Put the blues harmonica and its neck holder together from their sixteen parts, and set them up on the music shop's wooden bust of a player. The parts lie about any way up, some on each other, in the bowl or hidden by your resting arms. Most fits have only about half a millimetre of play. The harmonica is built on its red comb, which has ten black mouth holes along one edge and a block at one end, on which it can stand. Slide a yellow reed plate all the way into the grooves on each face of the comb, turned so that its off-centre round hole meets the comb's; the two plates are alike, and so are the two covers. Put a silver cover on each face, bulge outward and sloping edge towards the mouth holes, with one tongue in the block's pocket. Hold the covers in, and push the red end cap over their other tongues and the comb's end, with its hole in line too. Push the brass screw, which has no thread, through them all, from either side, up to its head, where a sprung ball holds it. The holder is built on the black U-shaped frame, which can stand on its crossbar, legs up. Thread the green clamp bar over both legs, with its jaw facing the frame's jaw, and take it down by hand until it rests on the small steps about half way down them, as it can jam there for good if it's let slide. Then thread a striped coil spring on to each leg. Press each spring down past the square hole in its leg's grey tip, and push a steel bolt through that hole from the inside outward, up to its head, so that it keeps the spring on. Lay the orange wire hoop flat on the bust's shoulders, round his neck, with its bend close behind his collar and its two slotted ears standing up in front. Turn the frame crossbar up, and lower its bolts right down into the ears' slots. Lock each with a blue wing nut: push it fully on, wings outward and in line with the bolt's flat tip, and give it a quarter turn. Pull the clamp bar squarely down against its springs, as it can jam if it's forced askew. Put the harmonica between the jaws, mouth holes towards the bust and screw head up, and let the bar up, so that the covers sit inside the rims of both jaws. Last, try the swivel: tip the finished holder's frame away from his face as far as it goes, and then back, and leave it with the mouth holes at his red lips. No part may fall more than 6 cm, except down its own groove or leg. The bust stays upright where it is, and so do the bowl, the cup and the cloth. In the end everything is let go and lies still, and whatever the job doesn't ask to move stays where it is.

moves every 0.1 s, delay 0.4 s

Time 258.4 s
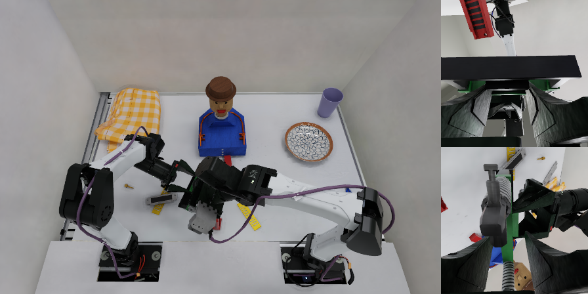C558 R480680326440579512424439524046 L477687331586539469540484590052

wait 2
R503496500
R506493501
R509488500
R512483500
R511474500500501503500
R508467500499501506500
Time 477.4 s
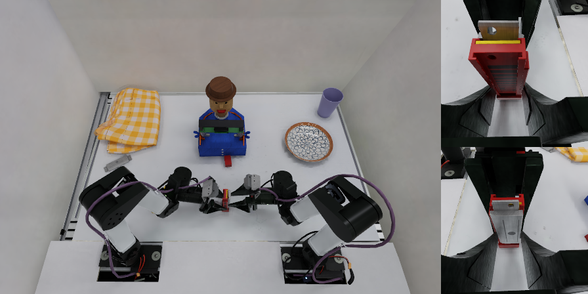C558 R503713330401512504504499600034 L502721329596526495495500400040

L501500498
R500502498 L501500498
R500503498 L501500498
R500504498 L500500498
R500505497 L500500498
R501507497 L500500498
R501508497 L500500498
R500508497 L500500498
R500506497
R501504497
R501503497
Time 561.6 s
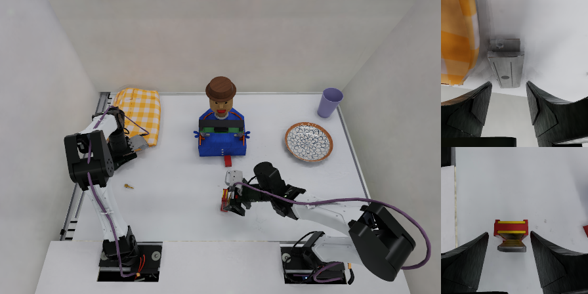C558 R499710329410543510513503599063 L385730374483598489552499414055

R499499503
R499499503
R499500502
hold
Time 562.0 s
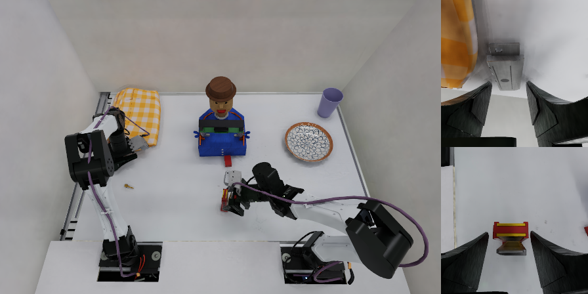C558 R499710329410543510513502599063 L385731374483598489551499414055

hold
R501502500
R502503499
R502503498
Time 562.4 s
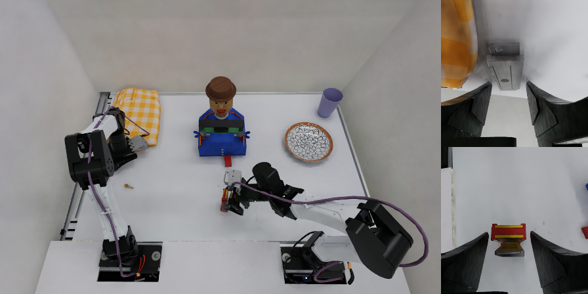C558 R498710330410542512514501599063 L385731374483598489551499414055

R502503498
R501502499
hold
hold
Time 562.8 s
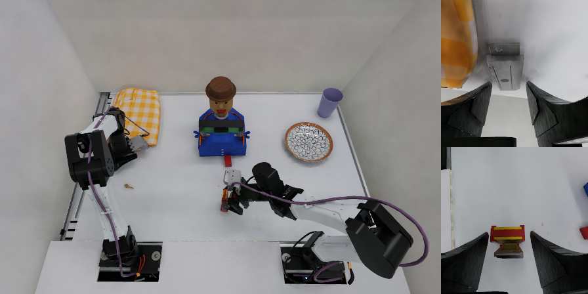C558 R498709330410542513515501599063 L385731374483598489551499414055

hold
R500500499500500500466 L500499500500500500460
R500500499500500500466 L500499500500500500460
R500500499500500500476 L500499500500500500460
R500500499500500500490 L500499500500500500467
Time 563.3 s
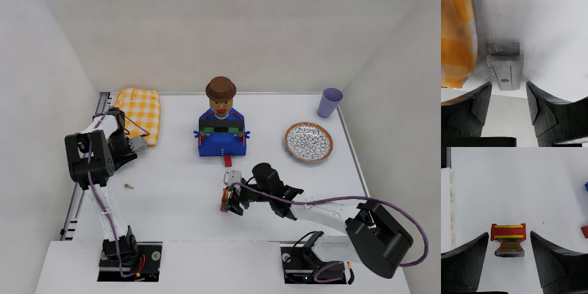C558 R498710330410542513515501599063 L385731374483598489551499414055

R500500499500500500490 L500499500500500500467
R500500499500500500490 L500499500500500500467
R501499499500498500490 L500495500
R501498500500496500490 L500490500
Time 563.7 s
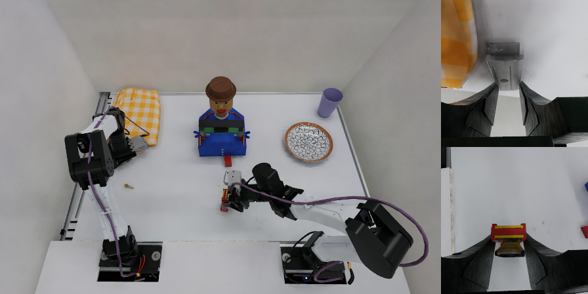C558 R498710330410542513515501599040 L385731374483598488551499414034

R501498500500493500490 L500486500
R501498500500490500490 L500481501
R500499499499489500490 L499478504
R500499500499489499490 L499474507504500501490
R500500500500491499490 L501471511506500501490
R500500500500494499490 L505470513508500500490
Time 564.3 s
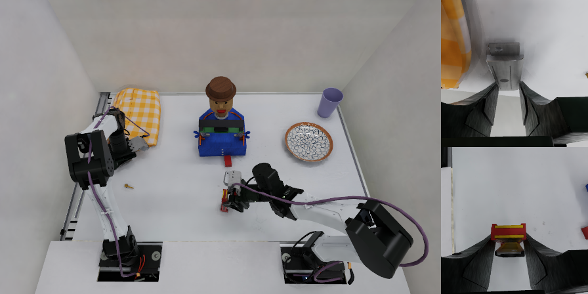C558 R498710329410542511513500599040 L386730373483598486551497414034

R500500500500496499490 L509472515511499500490
R500500501499497499490 L514475517513498499490
R500500501499497499490 L517479518514497498490
L522483519515496497490
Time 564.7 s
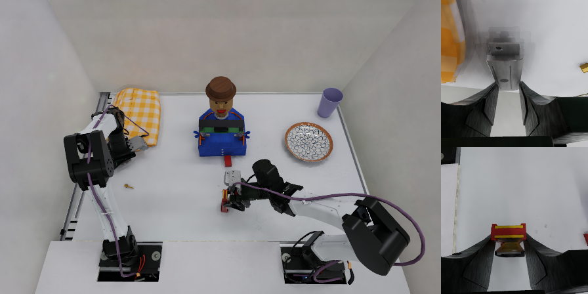C558 R498710329409542504505501600040 L386727372484597485551496414034

L524487519515496496490
L524490517515495496490
L526489518517495495490
L529487520519495494490
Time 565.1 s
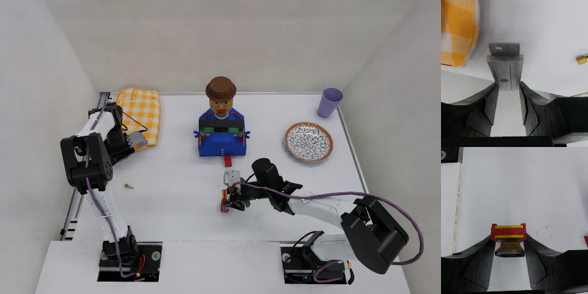C558 R498710329409542502502501600040 L387721374484598492552502415034

L536483524522495492490
L543480528526495490490
L557476530531496486490
L568472532535497482490
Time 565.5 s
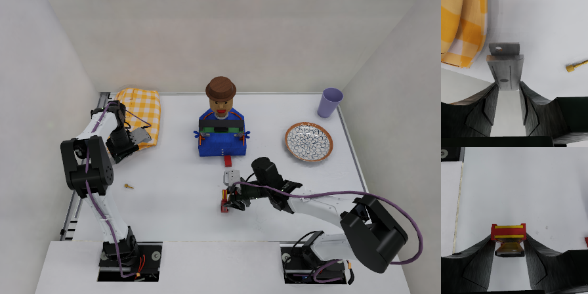C558 R498710329409542500501501600040 L393720376487599500554508416034

L583470532539499475490
L594468534542501469490
L601472526540505462490
L606473521538509458490
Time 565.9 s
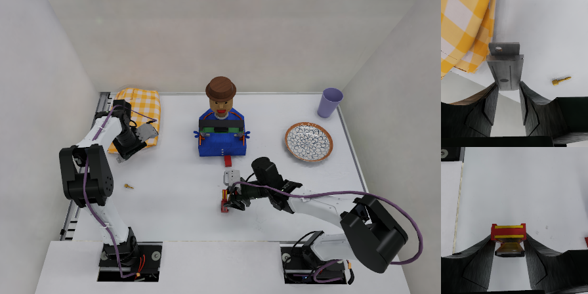C558 R498710329409542500501501600040 L404716378494598518557518420034

L606474510533514455490
L607471502529518454490
L604470489523524455490
L602468479520528455490
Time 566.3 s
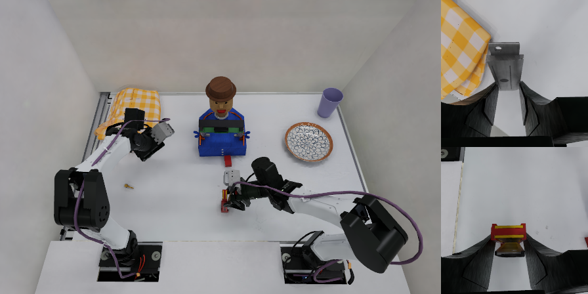C558 R498710329409542500501501600040 L429712378518587546560527425034

L595471465515532458490
L588473452512535460490
L577474440508538463490
L568474431506540465490
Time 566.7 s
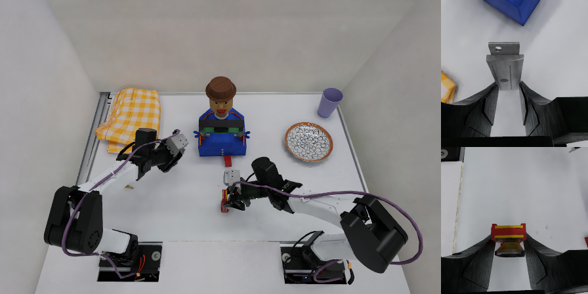C558 R498710329409542500501501600040 L455714371554566552557517420034

L555475427504539469490
L545479424502538472490
L541486444503529479490
L541491464504521484490
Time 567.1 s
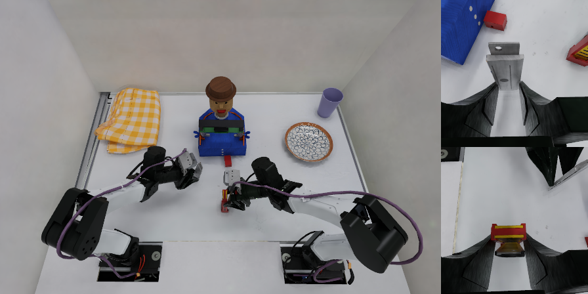C558 R498710329409542500501501600040 L476716353584543533535503406034

L533487485505512488490
L521483496506507490490
L512479503507503491490
L509482503506503492490
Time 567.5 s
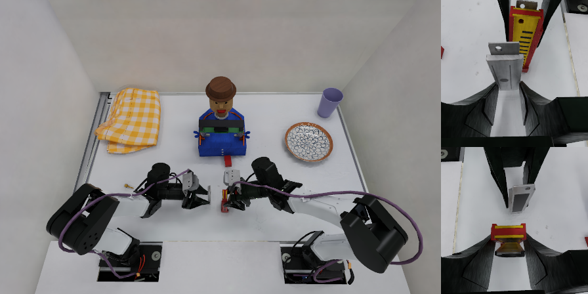C558 R498710329409542500501501600040 L488717332596526503505494400034

L508485502505503494490
L507487501504503494490
L506490501503502495490
L505492501503502496490
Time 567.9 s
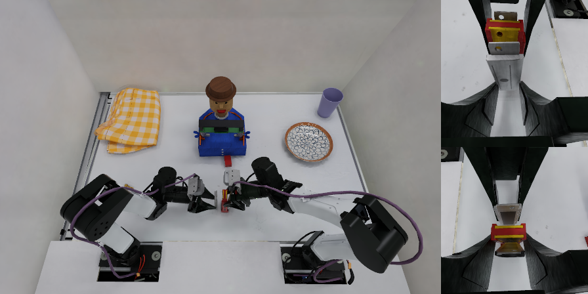C558 R498710329409542501501501600040 L492717329598522498499495400034

L504494501502502498490
L503495500
L503497500
L502497502
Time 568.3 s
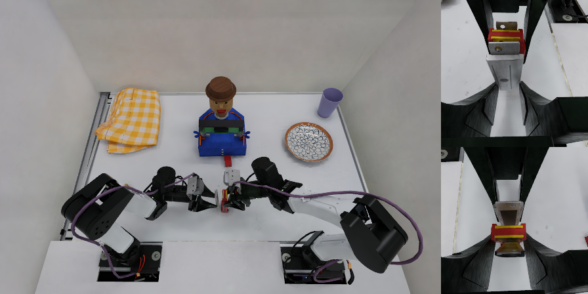C558 R498710329409542501501501600040 L493715329598518497498497400034

L502497502
L501498502
hold
hold
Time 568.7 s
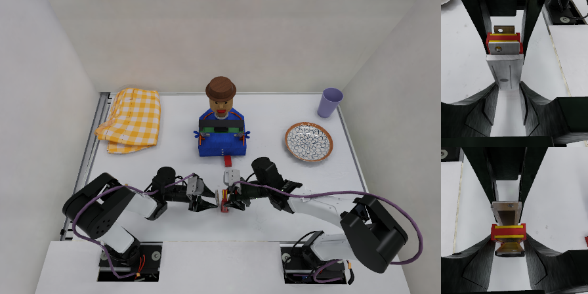C558 R498710329409542501501501600040 L494714329598517496496498400034

hold
hold
hold
hold
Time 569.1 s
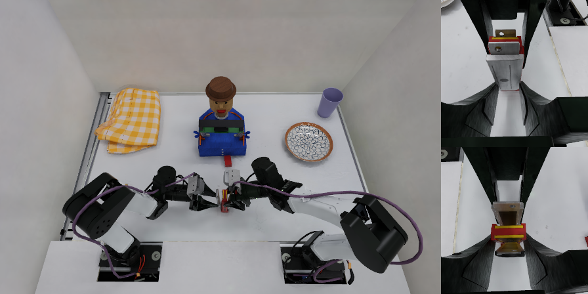C558 R498710329409542501501501600040 L494713329599517496496498400034

hold
hold
L502500502501498500490
L503501502
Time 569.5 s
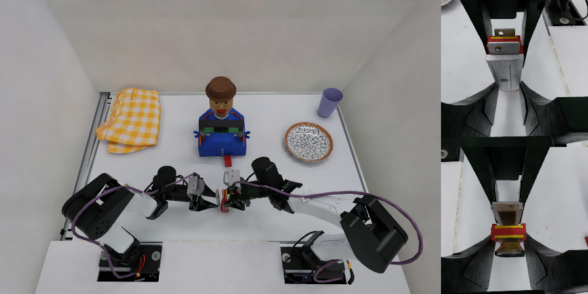C558 R498710329409542501501501600040 L494713329598517495496498400034

L505501503
L505502504
L504502506
L503503506
L502504505
L501504504
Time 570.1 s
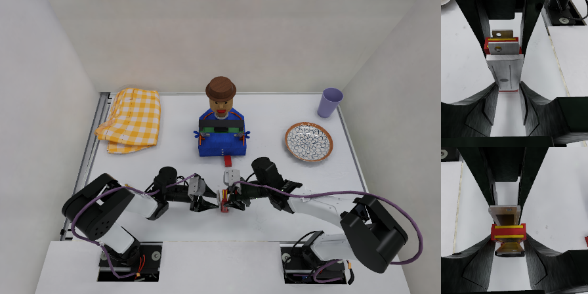C558 R498710329409542501501501600040 L495713328598517495496498400034

L501503503
L501503503
L501503502
L500502502
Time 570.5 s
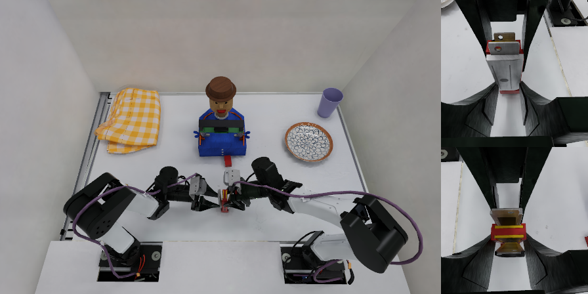C558 R498710329409542501501501600040 L496713329598517496496499400034

hold
hold
hold
hold
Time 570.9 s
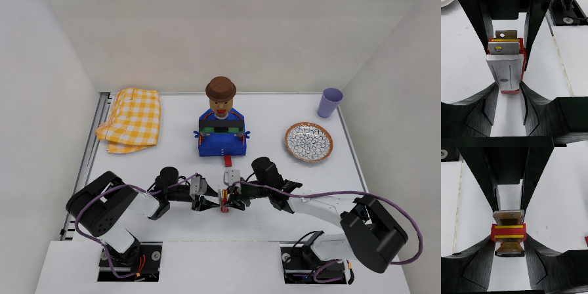C558 R498710329409542501501501600040 L496714330598517497497500400034

hold
L500501500500498500490
L500501501500497500490
L500501501500496500490
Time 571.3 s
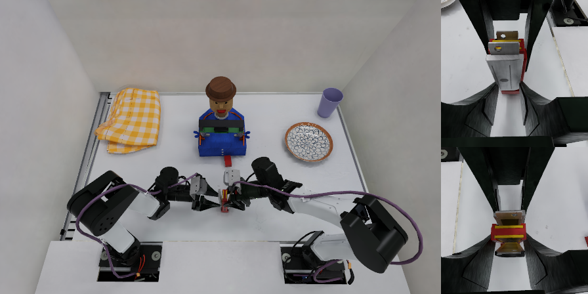C558 R498710329409542501501501600040 L496714330599517497497500400034

L500502499499496501490
L499503497499497501490
L498503496
L498503494
L498503494
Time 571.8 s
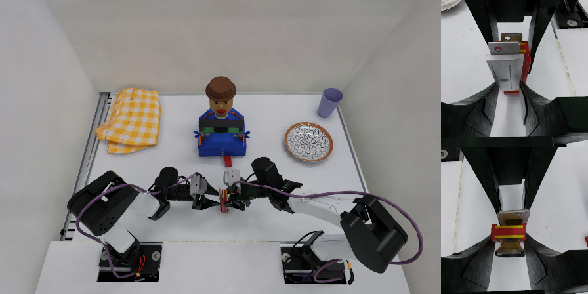C558 R498710329409542501501501600040 L497713331599516500500500400034

L498502494
L498501496
L498500498
L499498499
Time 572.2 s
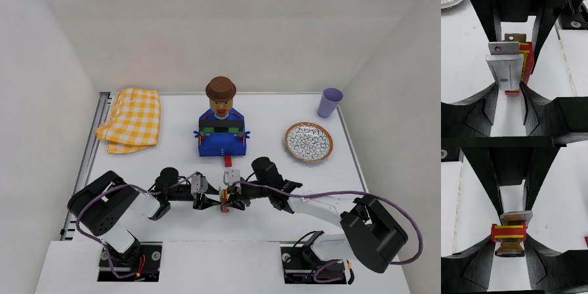C558 R498710329409542501501501600040 L497714332599517502503499400034

L500498500
L500498500
hold
hold
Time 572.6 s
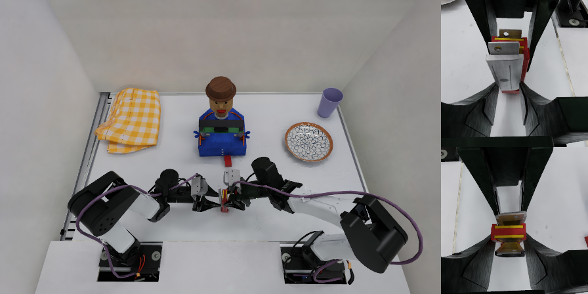C558 R498710329409542501501501600040 L496715330598518502502498400034

hold
L500499501
L500499502
L501499501
L501500500
L502500500
L502500499
L502500498500501500490
L502500498
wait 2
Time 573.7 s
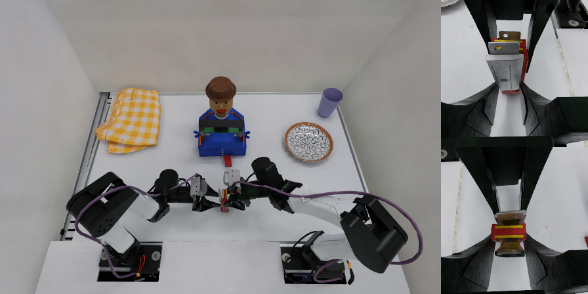C558 R498710329409542501501501600040 L497714330599517502502499400034

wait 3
L502500499
L502500499
L502500498500501500490
L501501499
L500502500
L500503500
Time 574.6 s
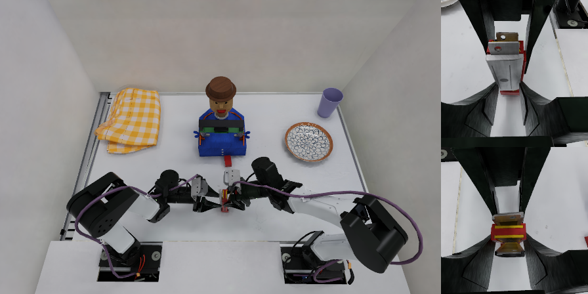C558 R498710329409542501501501600040 L497714330599517502502499400034

L500504500500502500490
L500505500
L500507500500503500490
L500508501500503500490
L500508500500503500490
L500507500500503500490
L500506499500503499490
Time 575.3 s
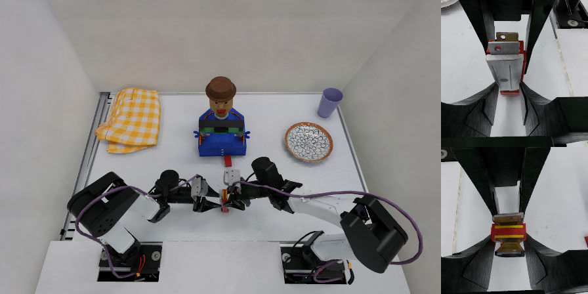C558 R498710329409542501501501600040 L497714330599517502502499400034

L500506500500503499490
L500507500
L500507500
L500507501
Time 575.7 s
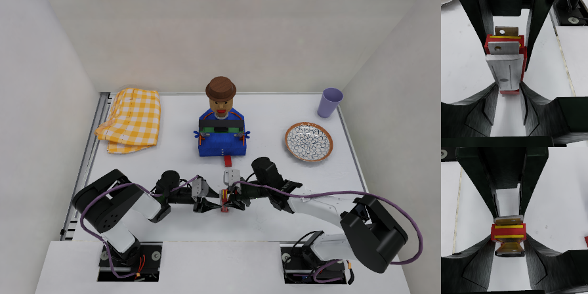C558 R498710329409542501501501600040 L497716330599517501501499400034

L500507500
L500506500
L499505500
L499505500
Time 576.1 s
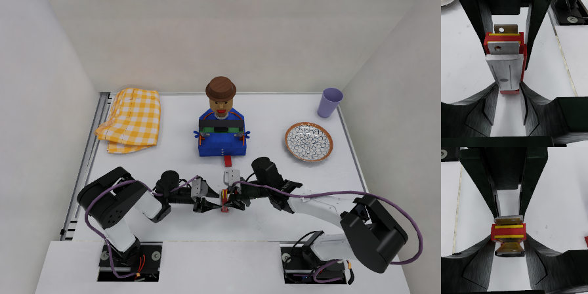C558 R498710329409542501501501600040 L497717330599516499499500400034

L500505500
L499505501
L499504500
L499503500
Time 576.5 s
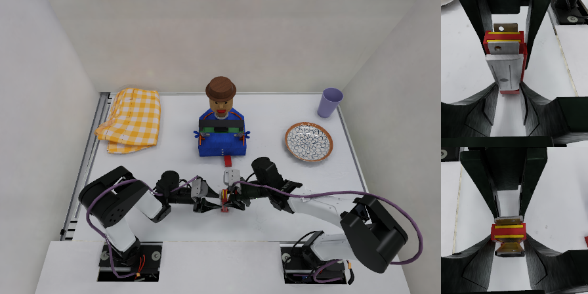C558 R498710329409542501501501600040 L497717330599516499499500400034

L499503500
L499503500
L500503500
L500502500
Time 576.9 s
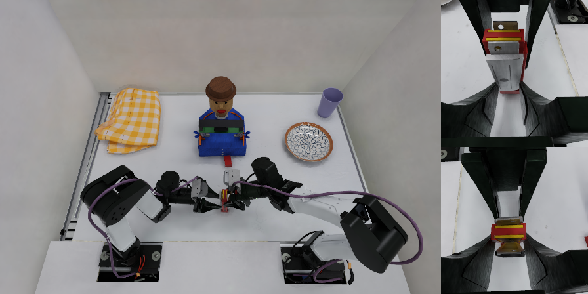C558 R498710329409542501501501600040 L497718330599516499499500400034

hold
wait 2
L500502499499501501529
L500503499499501501529
L500502499499500501528
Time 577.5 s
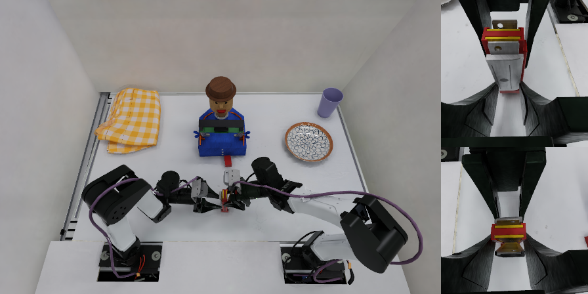C558 R498710329409542501501501600040 L497718330599516499499500400034

hold
L501499502
L501498502
L501498503
L501498502
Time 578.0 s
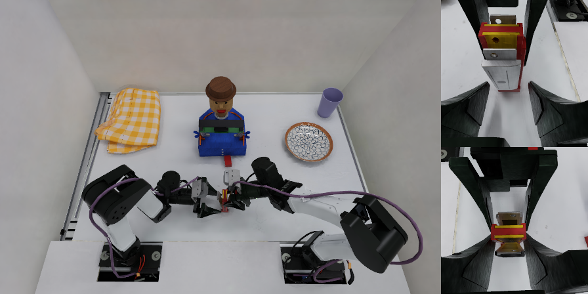C558 R498710329409542501501501600040 L497719329598517498498499400062

L500498503
L501498502
L501498502
L501498502
L500498503
L500498503
L501498502
L501498501
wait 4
L485497500
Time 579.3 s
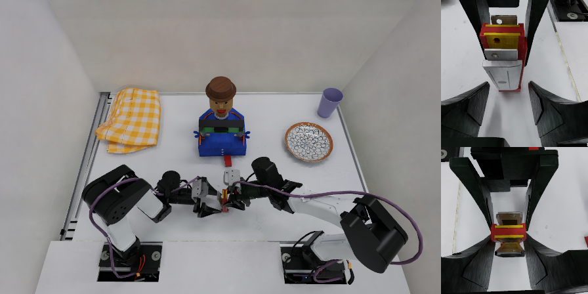C558 R498710329409542501501501600040 L497719329599517498498499400062

L470494500
L452485507499497502500
L441480507496496505500
R500498500 L453489525488485514500
R500495500 L468505542479474521500
R498495499500504500490 L475516551473466526500
R497495499500508500490 L467522554472458530500
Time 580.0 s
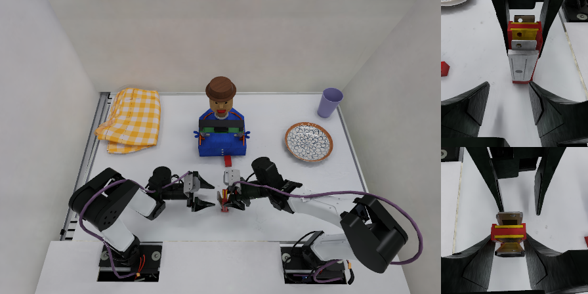C558 R498710329409542501501501600040 L489713336599515507506504400062

R495495500500515500490 L469526530476468524500
R494495500500520501490 L476526509481479516500
R493495500500524502490 L485524493485489509500
R493495502500528503490 L492518489489495505500
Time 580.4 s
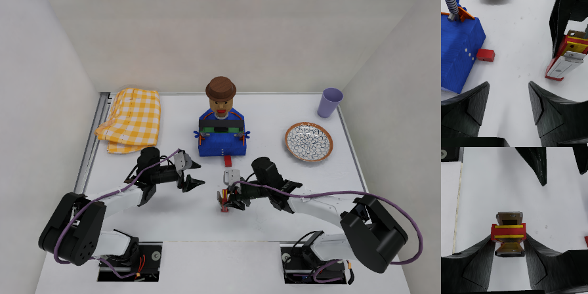C558 R498710329410543502503501600040 L480704354591528530530503405062

R493495505500530503490 L496511491492497503500
R494495507500532503490 L499507492494499501500
R496495508500533503490 L500504493496500500500
R497495510500535504490 L501501496
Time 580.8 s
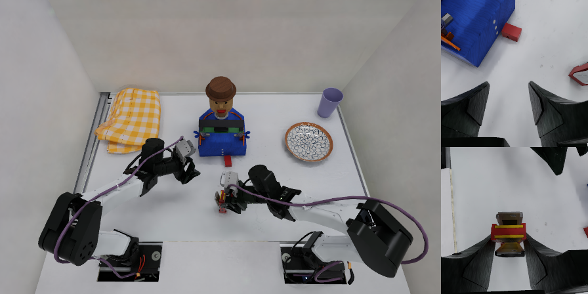C558 R496710328412545516519501598040 L474709361577546544550498414062

R497495511500535504490 L501500497
R497495512500535504490 L501499498
R498495513500532503490 L501499499
R499496512501530502490
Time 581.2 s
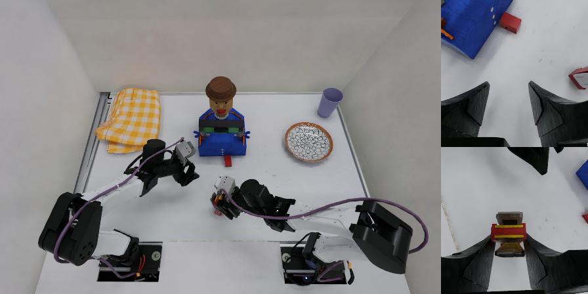C558 R493710327419545537542500591040 L473711359575550543552495415062

R502496511501524502490
R503496510501520501490
R505498509501514500490
R505499507501510500490
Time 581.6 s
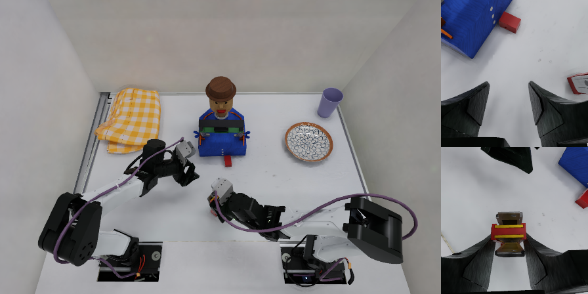C558 R491710327431544557564501577040 L473711359575550543552494415062

R504500505501507500490
R504501504501505499490
R503501503501504499490
R503501503501504499490
